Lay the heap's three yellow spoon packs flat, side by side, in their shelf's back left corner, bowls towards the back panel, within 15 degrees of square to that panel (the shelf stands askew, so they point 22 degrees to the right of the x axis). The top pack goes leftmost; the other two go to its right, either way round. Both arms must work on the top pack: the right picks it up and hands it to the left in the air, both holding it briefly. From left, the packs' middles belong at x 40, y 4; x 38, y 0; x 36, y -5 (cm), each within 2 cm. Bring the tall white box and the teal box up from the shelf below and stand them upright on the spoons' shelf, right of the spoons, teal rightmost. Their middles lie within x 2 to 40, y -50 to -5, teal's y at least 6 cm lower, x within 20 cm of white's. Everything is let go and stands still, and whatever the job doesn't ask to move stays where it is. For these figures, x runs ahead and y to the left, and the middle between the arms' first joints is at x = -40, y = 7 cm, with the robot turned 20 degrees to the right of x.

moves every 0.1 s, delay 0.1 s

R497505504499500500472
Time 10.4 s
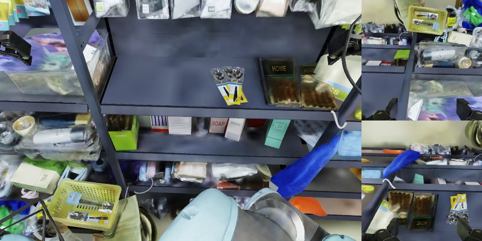C548 R595588374501588547400501502088 L402588374500587549400499501087

R494510509499501500472
R484523521497502500472
R476536532495503501490
R466551545493505501485
R458562555492506501500
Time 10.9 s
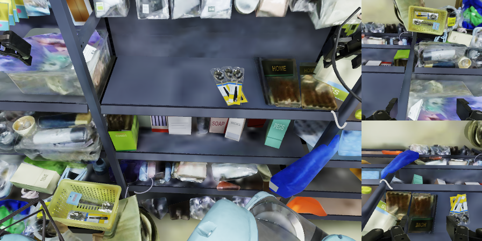C548 R592593379502589545400501503060 L402588374500587549400499501087

R452570562491506501500
R449575566491506501500
R446577568491507501500
R446578569490507501500
R445579569490507501500
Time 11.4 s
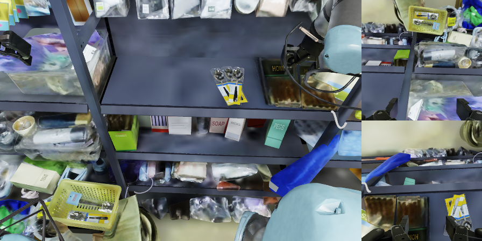C548 R579613397503593536400500509060 L402588374500587549400499501087

R445578570490507501500
R445578570490507501500
R446578570490507501500
R449574565491506501500
R452569561492506501500
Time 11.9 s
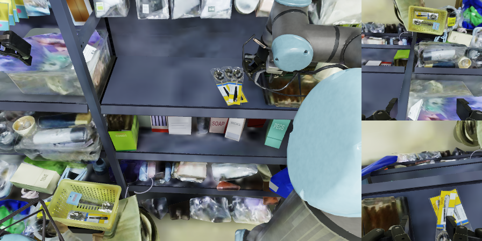C548 R563637418504597526401500517060 L402588374500587549400499501087

R462556549494505501500
R470544538495504501500
R480529525497502500500
R488517515
R493509508
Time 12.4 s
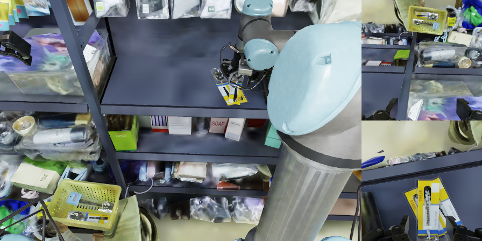C548 R552652431504598519402500521060 L402588374500587549400499501087

R497504505
R498502503
hold
hold
hold
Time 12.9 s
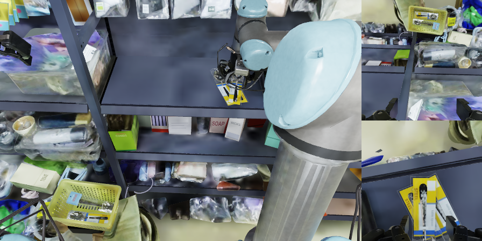C548 R551654433504598519402500522060 L402588374500587549400499501087

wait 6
R502505498496500501500
R503511497492500501500
R503521497490500501500
R503530498489500500500
R502530498491500500500
R501527499494500500500
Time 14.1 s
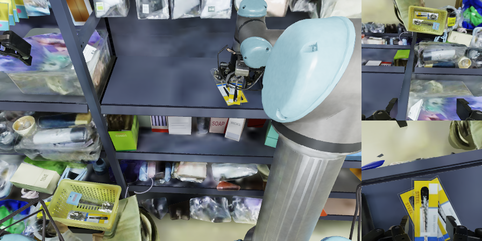C548 R551658432504599512402501521060 L402588374500587549400499501087

R501520500496501500500
R501513500
R501508501
R501504501
R501502501
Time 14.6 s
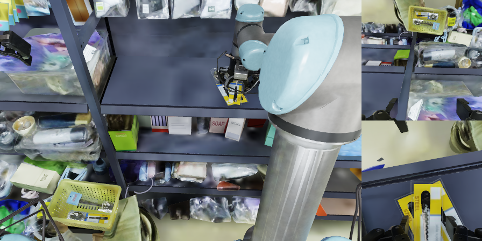C548 R551663432504600508402502522060 L402588374500587549400499501087

hold
hold
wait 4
R500501500500499500460
R499501500500499500460
R499501500500499500460
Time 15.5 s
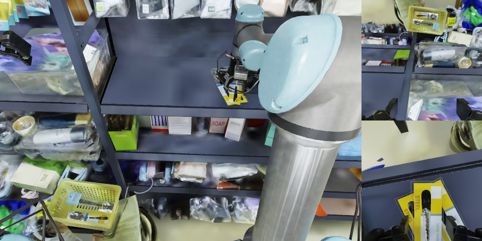C548 R552664432504600507402502522060 L402588374500587549400499501087

hold
R499500500500500500460
R500500500500500500460
R500500499500500500460
R500494499500500500460 L506503502501500500484
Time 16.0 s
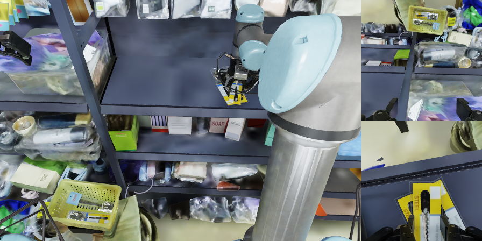C548 R552664432504600507402502521042 L402588374500587549400499501087

R500487499 L513506504502501500484
R497472499 L531513510504502500484
R494458500 L547520515506503499490
R477455501 L567529521508505499500
R461456502 L582535525510506498500
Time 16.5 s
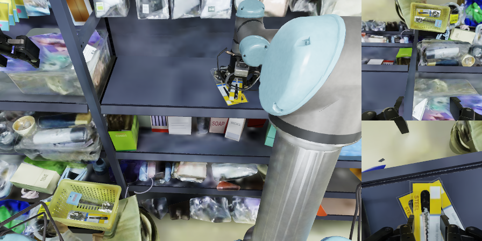C548 R551659432504600507402502521042 L408591377501586551400499502071

R445463502 L592540528511507498500
R434470502 L599542529512507498500
R427475502 L602543530512507498500
R423480502 L603544530512507498500
R421482502 L604545530512507498500
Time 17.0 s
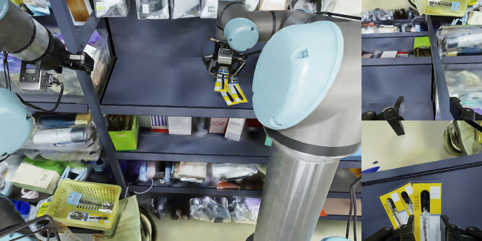C548 R535649433504600507402502521042 L435602386506580560400500509071

R420482501 L604545530512507498500
R421483501 L603546531512507499500
R422483501 L602546533511506499500
R435486501 L598548538510506499500
R447489501 L595549543508505499500
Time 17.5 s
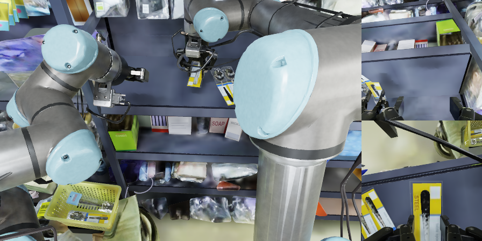C548 R511644433504600507402502521042 L466616396511572569401500516071

R464492501 L585549546506503499500
R478495500 L576547549504502499500
R488497500 L559538542
R495498500 L544530535
R498499500 L527520524
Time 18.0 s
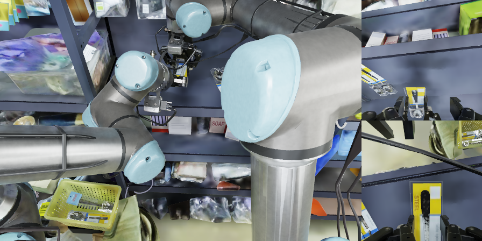C548 R500642433504600507402502521042 L491629409514567573402500519071

L516512514
L508506508
L504503504
L502501502
hold
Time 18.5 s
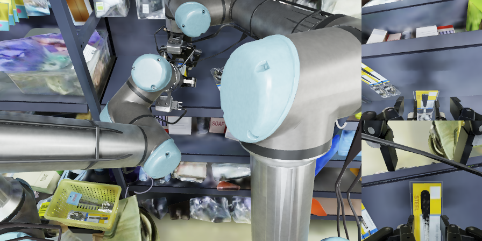C548 R500641433504600507402502521042 L496633413515567573402500520071

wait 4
L500504506500500501500
L501508511500500502500
L503516522500500504500
L504522532501500505500
L505523533501500505500
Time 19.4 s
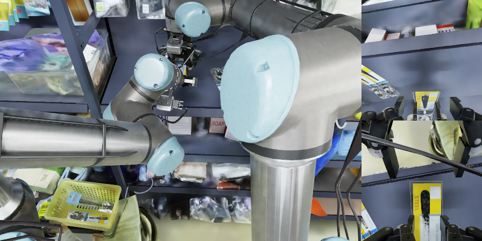C548 R500641433504600507402502521042 L496635416514567573402499520071

L504522532501500505500
L503517523501500503500
L502511515
L501506508
L501503504
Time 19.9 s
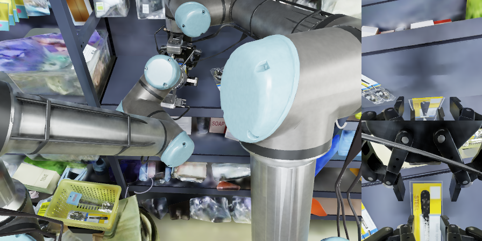C548 R500641433504600507402502521042 L498641424511567574402494520071

L500501502
hold
hold
hold
L500500500500500500460
L500500500500500500460
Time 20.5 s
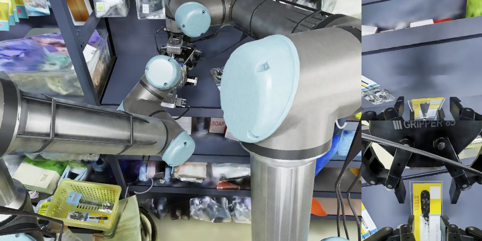C548 R500641433504600507402502521042 L498641425511567574402494520071

L500500500500500500460
hold
L500500500500500500460
L500500500500500500460
L500500500500500500460
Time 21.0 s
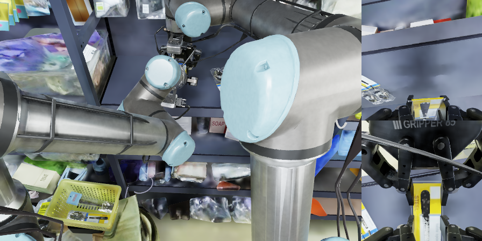C548 R500641433504600507402502521042 L498641425511567574402494520043

L500500500500500500460
hold
hold
R500500500500500500540
R500500500500500500540
R500500500500500500540
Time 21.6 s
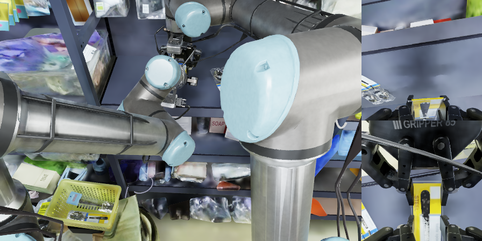C548 R500641433504600507402502521042 L498641425511567574402494520043

R500500500500500500540
R500493500500500500540
R500487500500500500526
R506472497502501500512 L494501502499499501490
R513458494504502499505 L487502505
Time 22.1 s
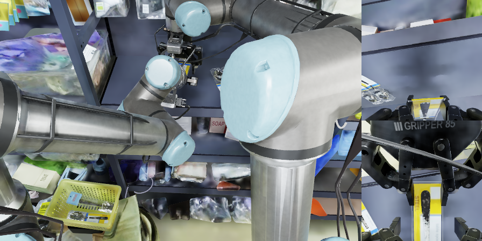C548 R500640433504600507402503521084 L498641425511567574402494520043

R537463482511504498500 L469505513498496502490
R558471471517506496500 L453507520498494502490
R577484462522507495500 L432510528497491503490
R588494455526508494500 L416513534497488504490
R593503451527510493500 L405516538496487505490
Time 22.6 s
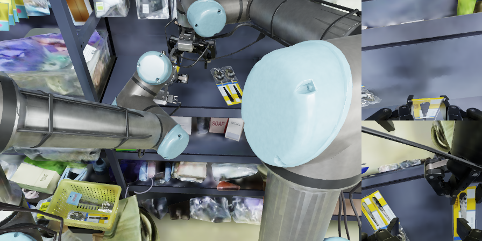C548 R512631427507598519403502526087 L487643430506568573401493515043

R595509447528511492500 L399517540496486505490
R593518445528513490500 L400519541496487505490
R591526442528515489500 L402520541496487504490
R586535441528517488500 L412525538497490504490
R583543441527518487500 L421529536498492503490
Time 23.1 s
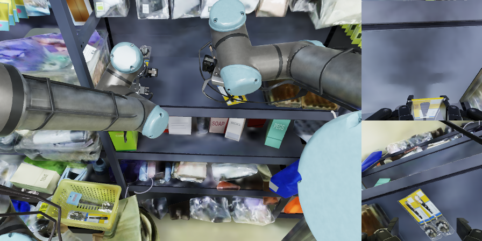C548 R540635412519587545407501538087 L458648442493571570401488502043

R578553445526517488500 L434533532498495502490
R575561450524515488500 L445536529499497501490
R569571460520512490500 L461533521
R565580469517508491500 L475529514
R559586479513505492500 L486521508
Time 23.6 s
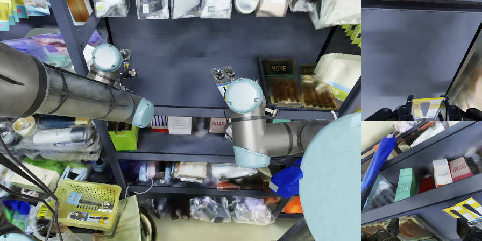C548 R563652398538570561415500552087 L439658451487572568401486496043

R555591486511502493500 L493513504
R552595491510500494500 L497507502
R551598494509499494500 L498504501
R551601497509498494500 L499502500
R551604499509497494500
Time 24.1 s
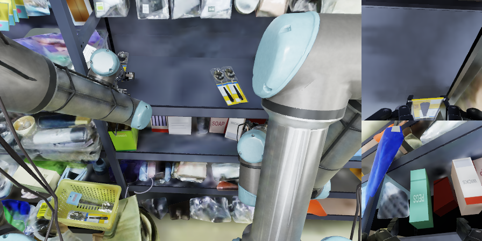C548 R579678396543560567416499555087 L436662453487572568401486496043

R550601512511493494500
R548596524512489493500
R541578538513484493500
R534562549514481492500
R525544546512482493500
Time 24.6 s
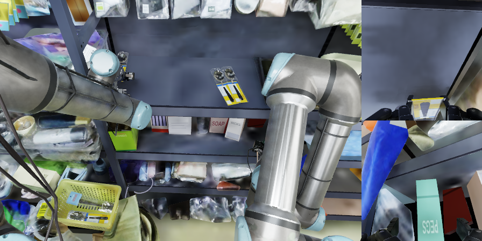C548 R594706402540549577412499547087 L436662453487572568401486496043

R518530540510485494500
R511518527507490496500
R506510516504494498500
R503506508502497499500
R501503504
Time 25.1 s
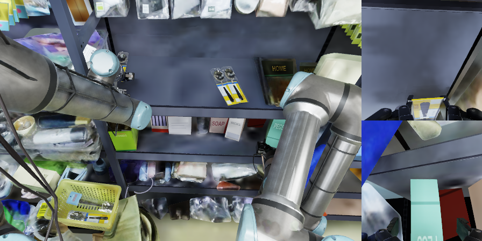C548 R599715413531540586406500534087 L436662453487572568401486496043

R501502502
hold
hold
hold
hold
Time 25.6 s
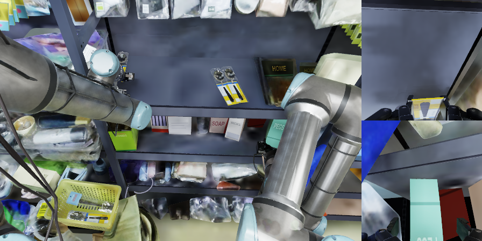C548 R599716413531539587406500533087 L436662453487572568401486496043

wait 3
L500499500500500500514
L500499500500500500512
L500499500500500500512
L500500500500500500512
L500500500500500500510
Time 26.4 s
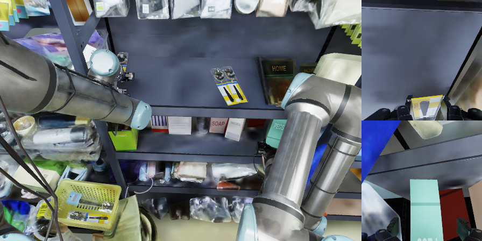C548 R599716413531539587406500533087 L436662453487572568401486496051

hold
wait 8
L501494497
L502488494
L511472484
L519460474
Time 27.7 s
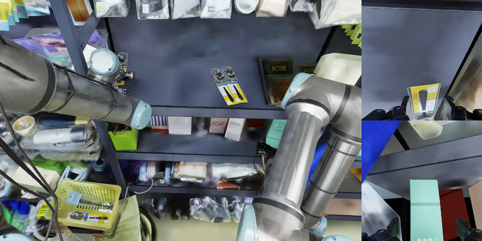C548 R599716413531539587406500533087 L437660452487572568401486496055

L544458467
L565461462499500499500
L586473465497499498500
L599483470494497497500
L608493478491496496500
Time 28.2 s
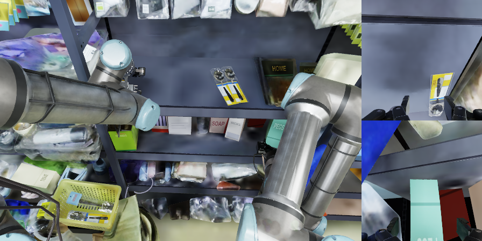C548 R599716413531539587406500533087 L451650443488573567401487496055

L613499485489494495500
L615504490487494495500
L616509492486493495500
L617510493486493494500
L617511494485493494500
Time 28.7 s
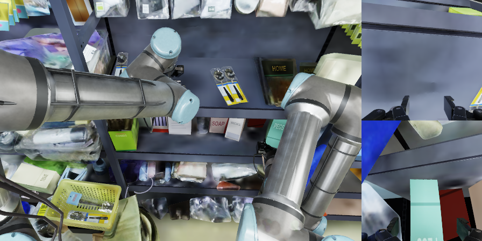C548 R599716413531539587406500533087 L485649439488581558401491492055

L617511494485493494500
L618511494485493494500
L618511494485493494500
L618512494485493494500
L610511495486494494500
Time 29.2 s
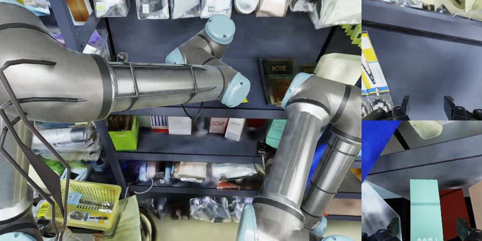C548 R599716413531539587406500533087 L520652438490589544401496486055

L603511495487494494500
L582509495490495496500
L564507496492496497500
L542505497495497498500
L525504498497499499500
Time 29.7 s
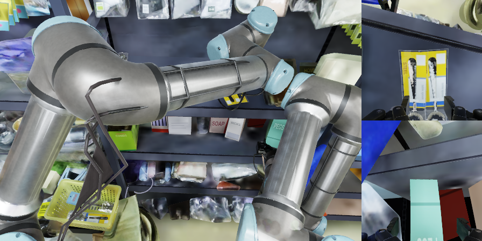C548 R599716413531539587406500533087 L549655437493594532402500480055

L513503499
L506502499
L503502499
L501502499
hold
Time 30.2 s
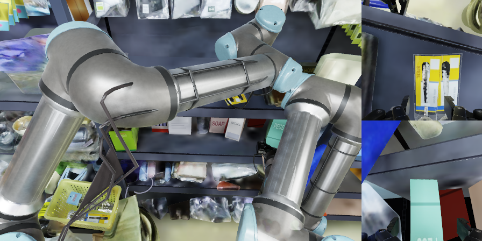C548 R599716413531539587406500533087 L553655437494595531402500480055

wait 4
L499505500499500503500
L498509500498500505500
L498517500498500507500
L498523500498500507500
L498523500499500505500
L499520501500500503500
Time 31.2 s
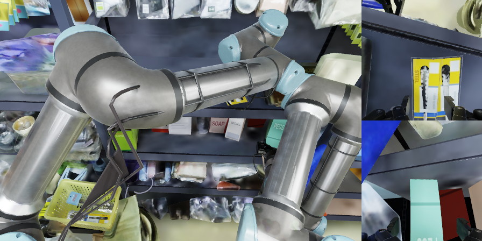C548 R599716413531539587406500533087 L553659436489595529402495480055

L499514501
L500509501
L500505500
L500502500
hold
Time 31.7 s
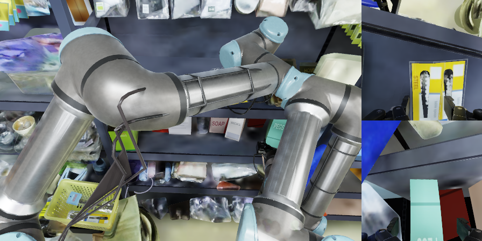C548 R599716413531539587406500533087 L553664436487595529402493480055

hold
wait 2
L500500501500500500460
L500500500500500500460
L500500500500500500460
hold
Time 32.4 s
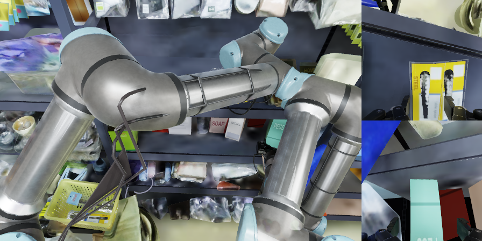C548 R599716413531539587406500533087 L553664436487595529402493480049

L500500500500500500460
L500500500499500500460
L500500500499500500460
hold
hold
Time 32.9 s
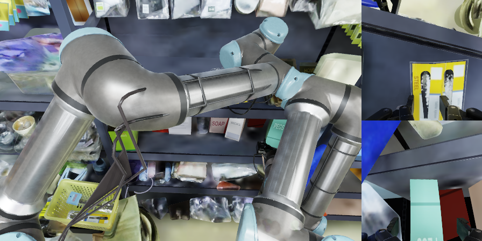C548 R599716413531539587406500533087 L553664436487595529402493480042

hold
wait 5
L500494500
L500487500
L495471501
L490455502
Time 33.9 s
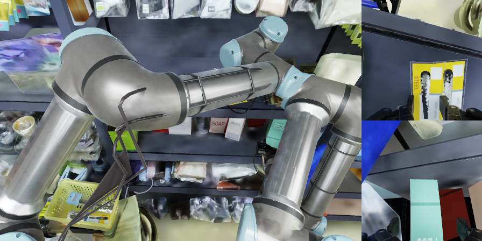C548 R599716413531539587406500533087 L552663436487595528402492480042

L465457507501502500490
L442465511501503500490
L420477514501504499490
L406488516501504499490
L398494517501505499490
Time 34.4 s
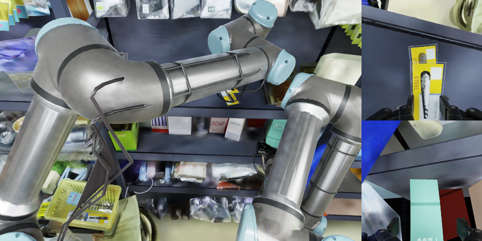C548 R599716413531539587406500533087 L541653439488595529402493482042

L394498517501505499490
L393499518501505500490
L392500518501505500490
L392500518500505500490
L392501517500505499490
